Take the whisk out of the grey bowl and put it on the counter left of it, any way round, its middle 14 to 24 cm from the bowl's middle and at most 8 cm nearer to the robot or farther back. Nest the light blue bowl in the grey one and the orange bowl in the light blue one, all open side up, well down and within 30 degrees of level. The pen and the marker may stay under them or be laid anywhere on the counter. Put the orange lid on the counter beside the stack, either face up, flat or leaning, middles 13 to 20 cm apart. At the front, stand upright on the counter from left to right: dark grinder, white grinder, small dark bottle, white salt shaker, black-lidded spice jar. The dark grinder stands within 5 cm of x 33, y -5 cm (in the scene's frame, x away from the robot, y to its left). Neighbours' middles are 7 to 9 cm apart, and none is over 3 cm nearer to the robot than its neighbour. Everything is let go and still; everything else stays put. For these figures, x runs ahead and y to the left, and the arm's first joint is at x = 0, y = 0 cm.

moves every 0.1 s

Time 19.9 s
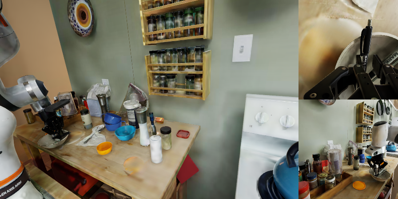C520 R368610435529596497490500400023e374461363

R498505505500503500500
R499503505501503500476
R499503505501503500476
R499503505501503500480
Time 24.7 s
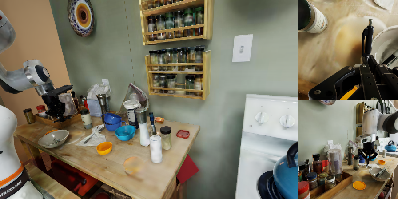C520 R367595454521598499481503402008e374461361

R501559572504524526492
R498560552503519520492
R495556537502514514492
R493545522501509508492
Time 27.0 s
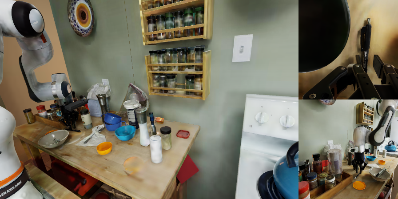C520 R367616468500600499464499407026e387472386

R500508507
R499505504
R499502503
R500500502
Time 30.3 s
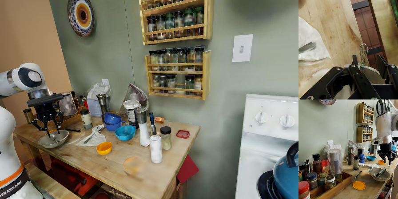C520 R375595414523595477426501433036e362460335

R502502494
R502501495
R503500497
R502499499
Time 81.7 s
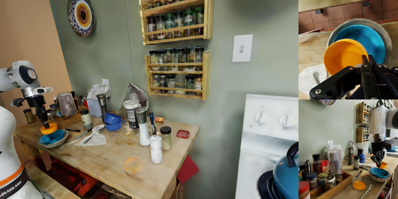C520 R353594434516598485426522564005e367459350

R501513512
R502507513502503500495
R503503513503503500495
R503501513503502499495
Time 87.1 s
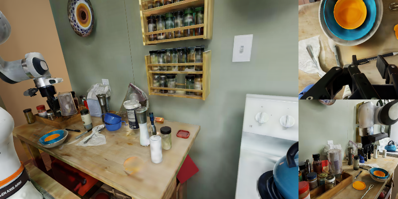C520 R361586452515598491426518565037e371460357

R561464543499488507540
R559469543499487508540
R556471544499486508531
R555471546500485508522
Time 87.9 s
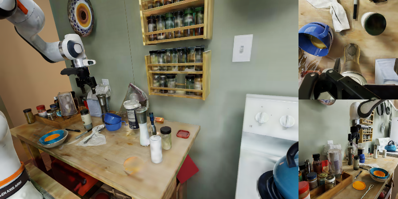C520 R400566481507600501412506547087e384462367

R541479542498489507500
R535485537498491506500
R523495528498493505500
R516502521498494504500
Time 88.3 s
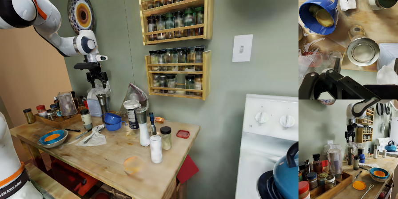C520 R413562493502600502409501542087e392467376

R505507510497495503500
R498509501497495502500
R495504497497496501500
R495499497498496501500
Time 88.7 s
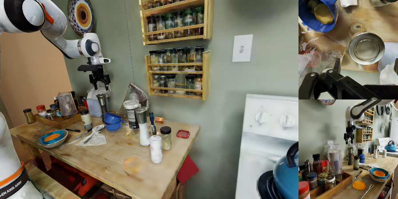C520 R415566496501600501409500541087e395469380

R495495497499496501500
R495494497499496501500
R495494497499496501500
R495494497499496501500
R495494497499496501500
R495494497499496501500
R495494497499497501500
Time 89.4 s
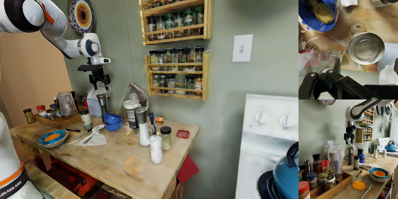C520 R415566496501600501408500539087e395469380

R495495497
R496496497
R497497497
R497497497
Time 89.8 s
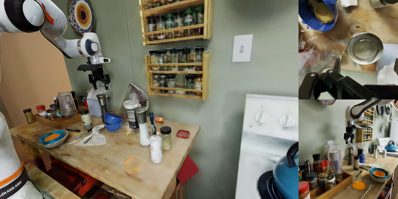C520 R414565496501600501407500538087e395469380

R497497497
R497497497
R498498498
R498499498
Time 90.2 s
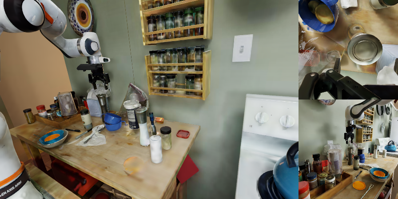C520 R414565495501600500407500538087e395469380

R499500499
hold
hold
hold
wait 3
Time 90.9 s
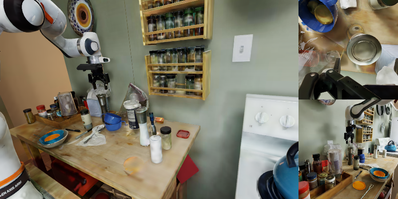C520 R414565495500600500407500538087e395469380

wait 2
R498517497
R496533494
R497537495
R499535500
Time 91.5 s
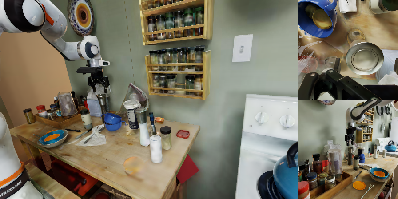C520 R413569493499600498407500537087e395469380

R501525503
R502517505
R502510506
R502507506502500498500
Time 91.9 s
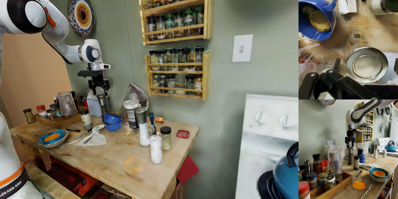C520 R413574492498600498407499538087e396470381

R501507505502500498460
R502507505502500498460
R502507505502500498460
R502507505502500498460
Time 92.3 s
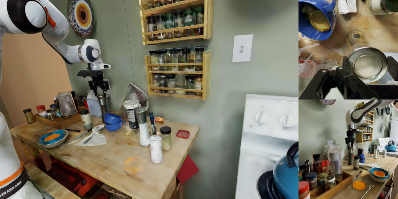C520 R412574493498600498407499537066e396470381

R502507505502500498460
R502507505502500498460
R502507505502500498460
R502507504
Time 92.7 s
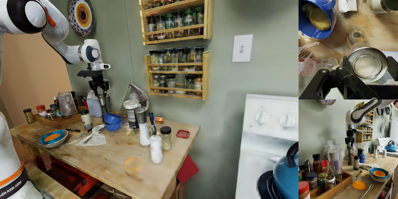C520 R413574493499600499407499537066e395470381

R501507503
R501507502
R501507501
R501493501
R501480501
R501473501
R501466501
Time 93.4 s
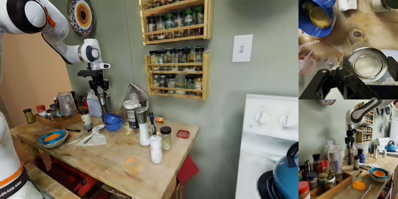C520 R413573494499600500407499537066e395470381

R500469500
R499474498
R499480497
R499484497
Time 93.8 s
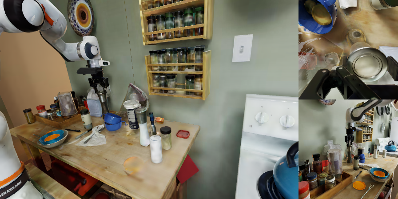C520 R413570495500600501407500537066e394469380

R499485497
R499486498
R498490498
R498494499
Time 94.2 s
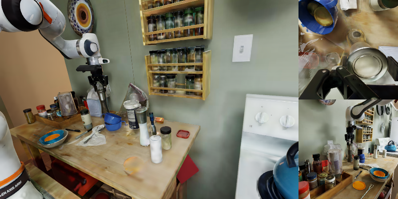C520 R413566494500600500407500537066e394469379

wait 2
R499503500
R500503500
R500503500
R500503500
R500503500
R500503500
R500503500
R500503500
R500481498
R500458496
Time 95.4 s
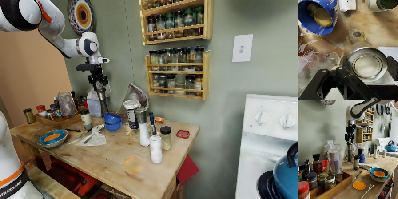C520 R413564494500600499407500538066e393468378

R502437483
R503422470
R505432447
R507448428
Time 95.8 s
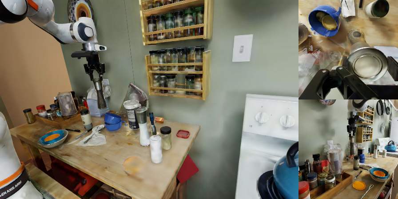C520 R413545486498600500407499537066e388464369

R510474411
R513494400
R517510396
R521518397501501497490
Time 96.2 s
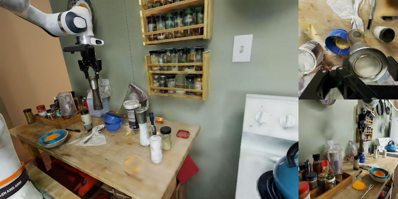C520 R416539465497600498407498537066e378459353

R526527404502501497490
R530534411503501496490
R529539415503501496490
R526541417503501496490
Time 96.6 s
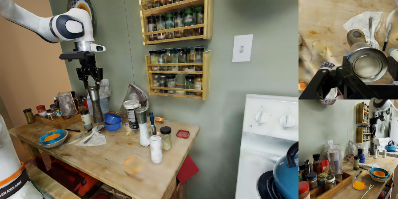C520 R425549435497600497407498537066e367459335

R522541419504501496490
R520541421504500496490
R517540431503500495490
R516539440503500494490
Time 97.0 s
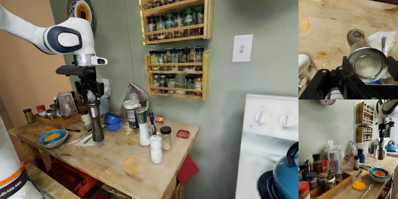C520 R429560415495600498408496538066e361462325

R512537461502500494490
R510535477501499494490
R509525490501499494490
R509517497500499494490
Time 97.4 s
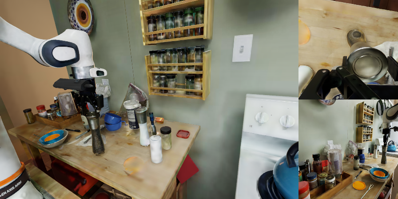C520 R430572406495600500408496538066e358463322

R510509499500499494490
R510504500500499495490
R510502500500499495490
R510501500499499495490
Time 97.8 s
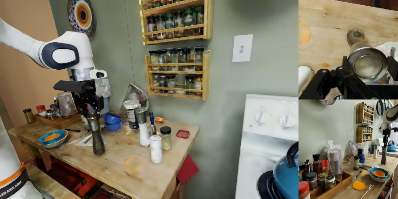C520 R430573406496600500408496538066e358463322

R510502500499499495490
R509502500499499495490
R509502500499499495490
R509501500499499495490
R509501500499499495490
R509501500499499495490
R509501500499499495490
R509501500499499495490
R508502499500500496490
R506502499
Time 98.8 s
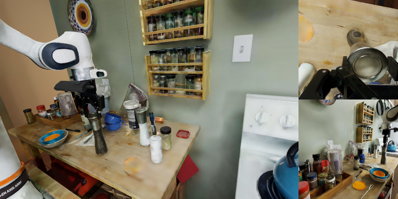C520 R431573406499600500407499537066e358463322

R504502498
R503501498
R503501498
R503500498
R503500498
R503500498
R503500498
R503500498
